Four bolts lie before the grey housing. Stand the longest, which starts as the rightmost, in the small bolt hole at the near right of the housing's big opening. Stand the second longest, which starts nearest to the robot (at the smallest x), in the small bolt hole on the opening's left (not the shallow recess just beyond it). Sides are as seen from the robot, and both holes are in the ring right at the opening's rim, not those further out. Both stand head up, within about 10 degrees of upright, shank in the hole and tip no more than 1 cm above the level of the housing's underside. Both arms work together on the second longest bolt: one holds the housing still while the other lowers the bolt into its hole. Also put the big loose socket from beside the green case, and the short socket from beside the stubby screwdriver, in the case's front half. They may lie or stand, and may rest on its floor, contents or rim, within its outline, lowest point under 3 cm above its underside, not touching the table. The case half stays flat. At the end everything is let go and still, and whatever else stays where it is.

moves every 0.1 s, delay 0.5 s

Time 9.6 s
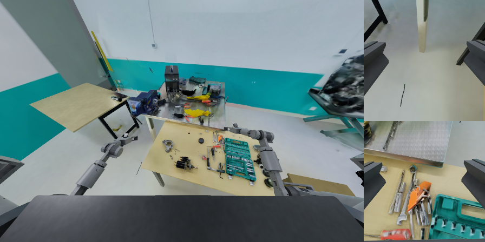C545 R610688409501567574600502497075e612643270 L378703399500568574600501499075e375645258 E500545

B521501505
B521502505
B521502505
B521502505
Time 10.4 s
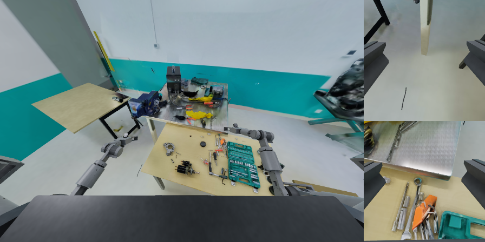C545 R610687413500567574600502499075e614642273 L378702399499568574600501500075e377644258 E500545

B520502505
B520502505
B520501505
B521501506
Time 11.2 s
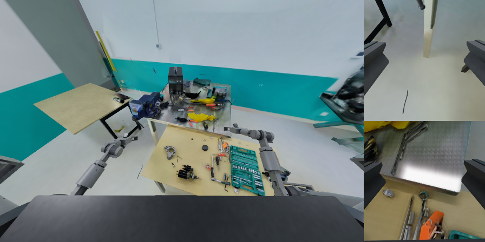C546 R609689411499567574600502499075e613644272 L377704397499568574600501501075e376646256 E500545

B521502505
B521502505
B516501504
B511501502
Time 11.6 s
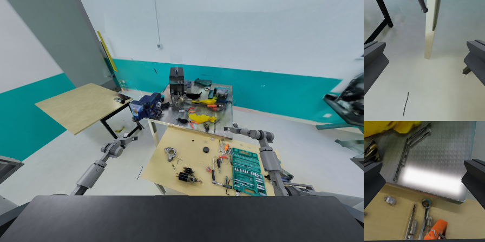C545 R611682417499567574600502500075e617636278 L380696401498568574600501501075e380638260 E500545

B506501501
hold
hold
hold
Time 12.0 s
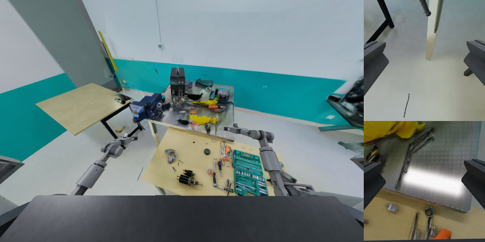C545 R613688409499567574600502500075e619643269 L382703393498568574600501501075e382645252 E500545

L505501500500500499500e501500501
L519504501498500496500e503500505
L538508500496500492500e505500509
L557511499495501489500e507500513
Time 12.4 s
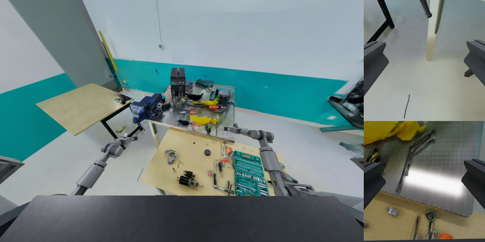C545 R614688407500567574600502498075e617643268 L382703394499568574600501500075e381644254 E500545

L573515496492502487500e510500516
L586516491490502485500e513499520
L594515484488501484500e515498522
L598515476486501485500e517497524
L600513468484501487500e519496526
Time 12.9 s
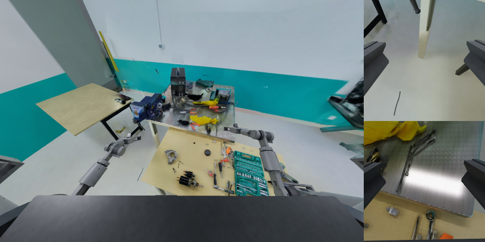C545 R614688407500567574600502498075e617643268 L397706394507571570600490500075e383644257 E500545

L597513460482501489500e520494528
L590512453481500492500e522493528
L579511447481499495500e523492527
L567511444481499499500e523490526
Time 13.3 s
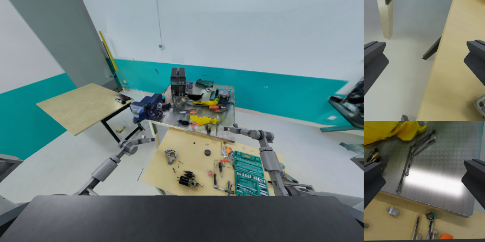C545 R614688407500567574600502498075e617643268 L435713387525579556595468503075e389643266 E500545

L553511444482498502500e524489526
L540509447484497505500e523488524
L527510450486496508500e523487523
L516508456488495510500e522487521
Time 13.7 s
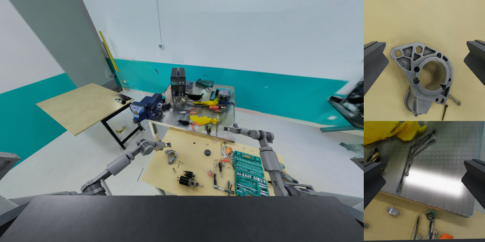C545 R614688407500567574600502498075e617643268 L473719366535588533589458516075e398641277 E500545

L505507462490495512500e521487518
L498506469493495512500e519488516
L494504476496495511500e515489513
L491503483497495510500e513491511
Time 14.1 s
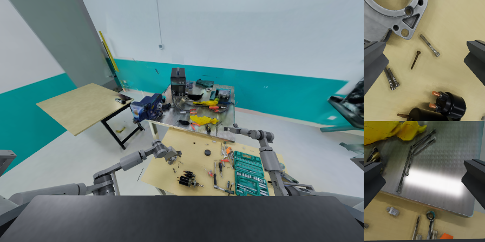C545 R614688407500567574600502498075e617643268 L491724343528595511590470531075e407636286 E500545

L491502488498495508500e511492508
L493501492499497506500e508494506
L495500496500499504500e505496503
Le503498501
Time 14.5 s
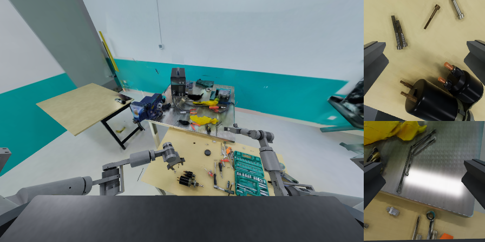C545 R614688407500567574600502498075e617643268 L491727329510599502591490541075e415631293 E500545

hold
hold
hold
hold
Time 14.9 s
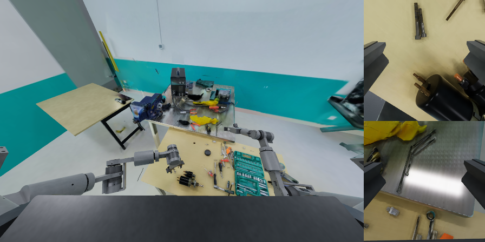C545 R614688407500567574600502498075e617643268 L487727325501600500589499546075e418629296 E500545

L500497500502500501500
L500494501504500502500
L500488501508500504500
L500482501511500506500e507496503
L500479500513501507500e510494504
L500478502514501508500
L500479501514501507500
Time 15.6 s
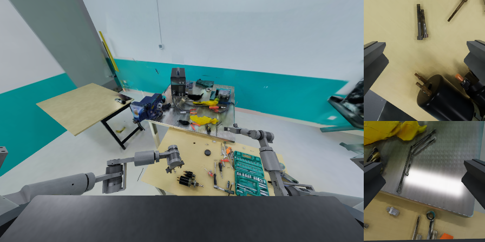C545 R614688407500567574600502498075e617643268 L487726325499600503589499546075e419628296 E500545

L501480500513501507500
L500485501509500505500e514492503
L501490500506500503500e509492507
L499495502503501502500
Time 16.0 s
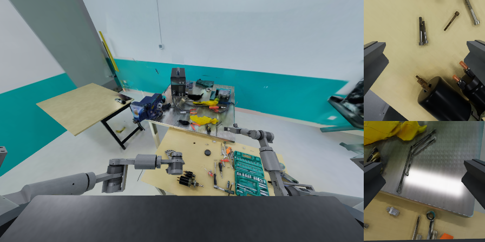C545 R614688407500567574600502498075e617643268 L487718325488597521588500547075e423627296 E500545

hold
hold
hold
L499507499497500500500e498501501
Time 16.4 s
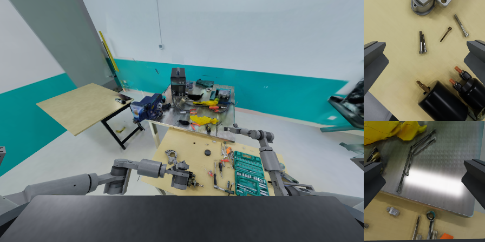C545 R614688407500567574600502498075e617643268 L487711326482592535589500547075e428625294 E500545

L496524498490500498500e491502503
L493541497482499494500e482504506
L492548497479497491500e477505508
L494544500481496488500e477505507
L498533504486495488500e479504506
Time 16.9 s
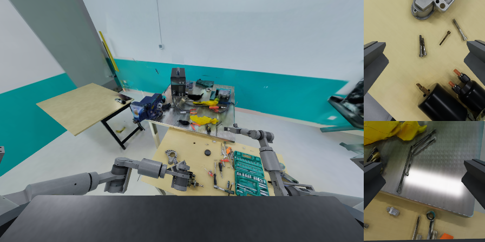C545 R614688407500567574600502498075e617643268 L487712325481592535589501546075e427625296 E500545

L499519504492496492500e487502504
L499507502497498497500e494501502
hold
hold
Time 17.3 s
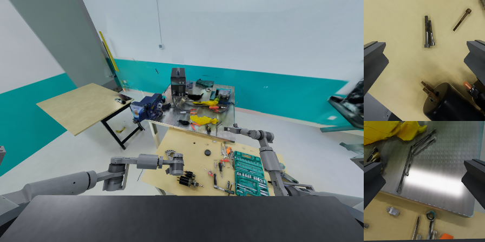C545 R614688407500567574600502498075e617643268 L485730325493599508589503546075e422626298 E500545

hold
hold
L504502495500501499500e502502496
L510506484500503499500e508505488
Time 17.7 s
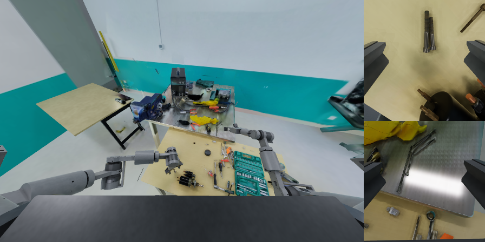C545 R614688407500567574600502498075e617643268 L484735326499600501587500550075e417627299 E500545

L511507482e511505486
L506504490e507502492
L501501498
hold
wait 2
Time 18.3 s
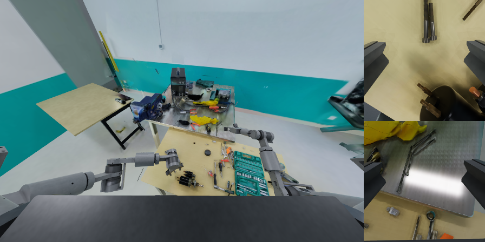C545 R614688407500567574600502498075e617643268 L487737321500600500588500548075e418628296 E500545

L500500500500500500460
L500501500500500501460
L500502501500501500460
L500502501500501500476e499496508
L498502501500501500495e499494510
L498502503
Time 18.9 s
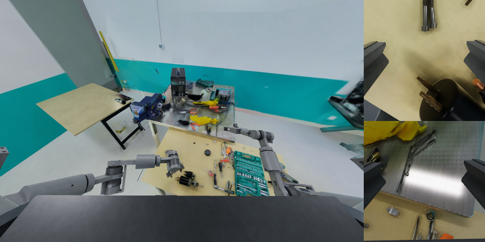C545 R614688407500567574600502498075e617643268 L488737320500600500588500547065e419629295 E500545

L498503502
L499503502
L499502502500501501500
L499502502e502494508
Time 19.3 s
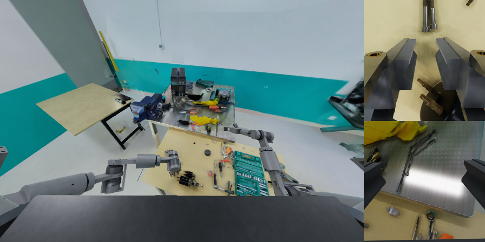C545 R614688407500567574600502498075e617643268 L487738320500600500589500546020e419628296 E500545

L499502501e500494509
L498503503500501500500
L500503502
L499503501
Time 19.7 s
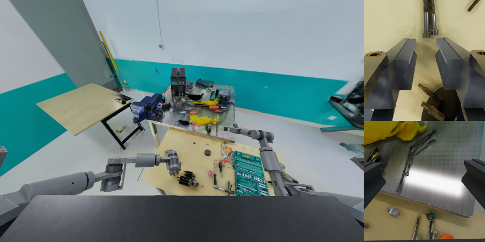C545 R614688407500567574600502498075e617643268 L486739322500600500589500546020e419627298 E500545

L499503501
L499503501
L499503501e501495506
L500503501e501494508
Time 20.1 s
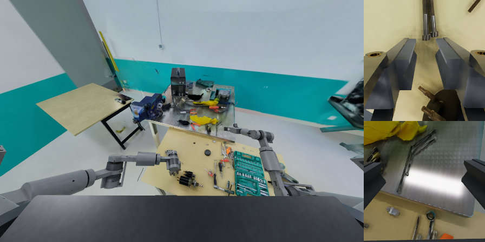C545 R614688407500567574600502498075e617643268 L486740322500600500589500545020e419626300 E500545

L500500500
L500500500
hold
hold
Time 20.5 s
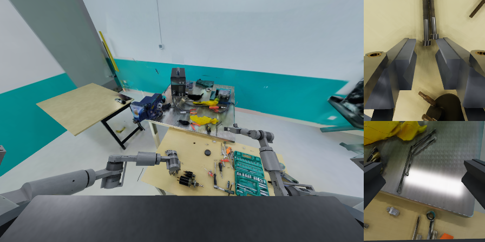C545 R614688407500567574600502498075e617643268 L486741322500600500589500545020e420625300 E500545

hold
hold
L500500500500500500479
L500500500500500500479
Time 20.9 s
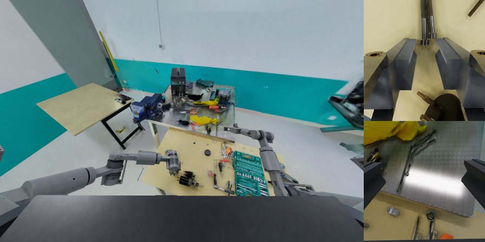C545 R614688407500567574600502498075e617643268 L486741323500600500589500545020e420624302 E500545

L500501500500500500488
L499501501500500500492
L500500500500500500492
L500500500500500500492
L500495500
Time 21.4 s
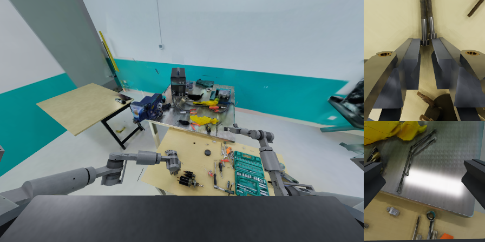C545 R614688407500567574600502498075e617643268 L487741323500600500589500545008e420624302 E500545

L500490500
L500488500
L500488501
L500492501
L500497501
hold
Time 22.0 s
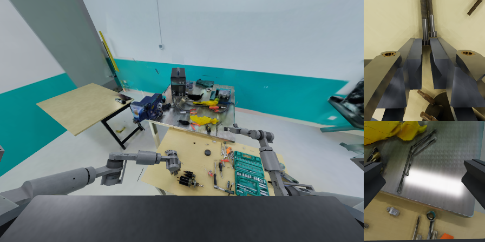C545 R614688407500567574600502498075e617643268 L486739322500600500590500545008e419624302 E500545

hold
L499500500500502500492e499500500
L497501500500508500492e497500502
L495502501501515500492e494499504
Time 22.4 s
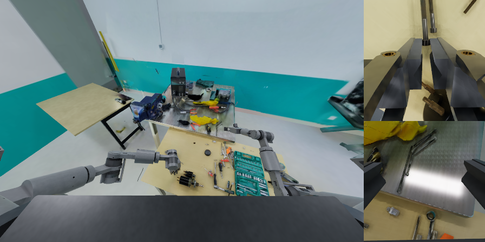C545 R614688407500567574600502498075e617643268 L486736322500600500590500544008e417624304 E500545

L493503501501521500492e491498506
L490504500501525500492e489498507
L488504499501529500492e487498508
L486504497500531500492e486497508
L485505496500530500492e486497508
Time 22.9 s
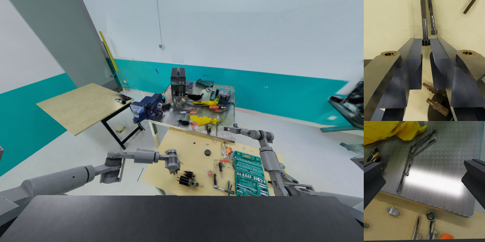C545 R614688407500567574600502498075e617643268 L485736322500600500594500534008e416623305 E500545

L484506495500529501492e487497507
L485505495499527501492e489497506
L487504495499522501492e490497505
L489504496500516500492e492498504
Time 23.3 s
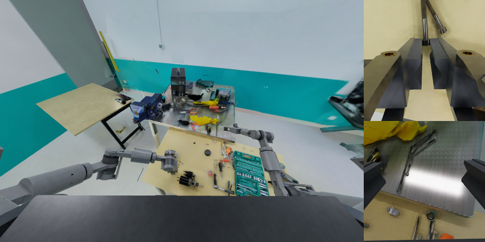C545 R614688407500567574600502498075e617643268 L480738322501600501600499491008e411622307 E500545

L494502497500510500492e494499503
L497501499500504500492e498500501
hold
hold
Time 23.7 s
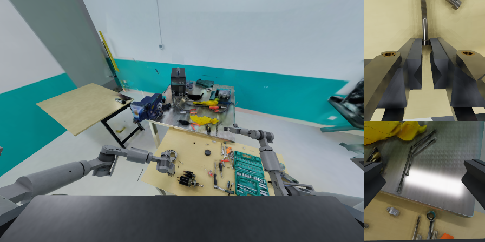C545 R614688407500567574600502498075e617643268 L474740320500600500588500453008e407621310 E500545

hold
hold
L500500500500500500517
L500499500500500500517
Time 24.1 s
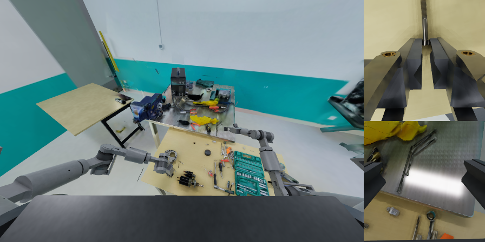C545 R614688407500567574600502498075e617643268 L473741319500600500584500446008e405621311 E500545

L500499500500500500515
hold
L500496500
L500492500
L500494501502500499500
L501496502505500497500
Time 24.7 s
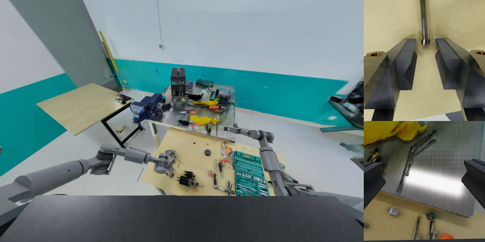C545 R614688407500567574600502498075e617643268 L473740319500600500584500446023e405621311 E500545

L501496504510500494500
L501496503513501492500
L500495502515501491500
L501494503515500490500
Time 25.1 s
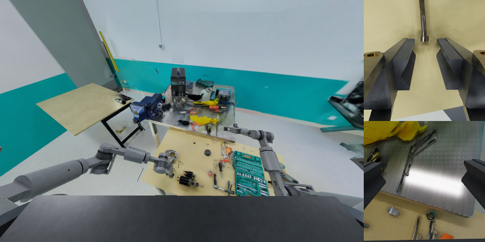C545 R614688407500567574600502498075e617643268 L473738319501600501584500446023e402621311 E500545

L501495503515501490500
L501495503516501490500
L501498501514501492500
L501501501511501494500
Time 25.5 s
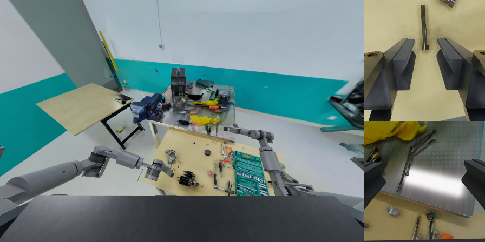C545 R614688407500567574600502498075e617643268 L474736321512597519584500446023e393624307 E500545

L501501502510500494500
L500500501506500496500
L500501500505500497500
L501501502506500496500
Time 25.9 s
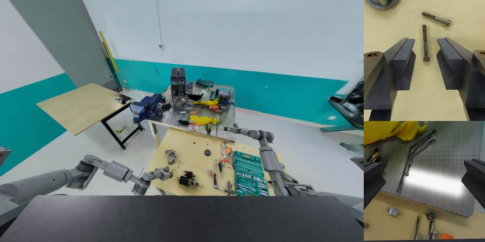C545 R614688407500567574600502498075e617643268 L475734322526588540584500446023e383630298 E500545

L501502501507500496500
L502502501507500496500
L502501500504501497500
L501501500504501497500
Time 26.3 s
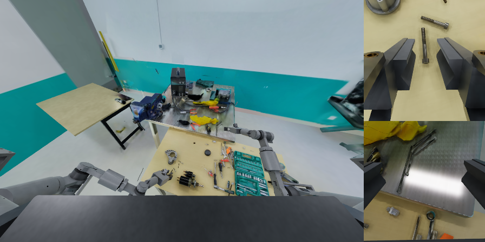C545 R614688407500567574600502498075e617643268 L476734324532581549584500446023e379633291 E500545

L501501502505500497500
L500501500503500499500
hold
hold
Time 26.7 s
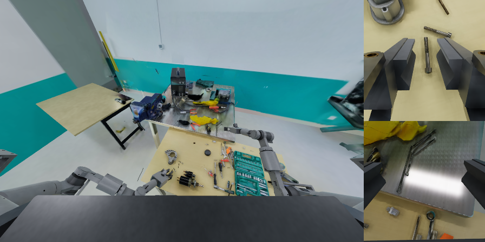C545 R614688407500567574600502498075e617643268 L476735324536575556584500446023e378635287 E500545

hold
hold
L500501499500498499500
L499502498500496500500
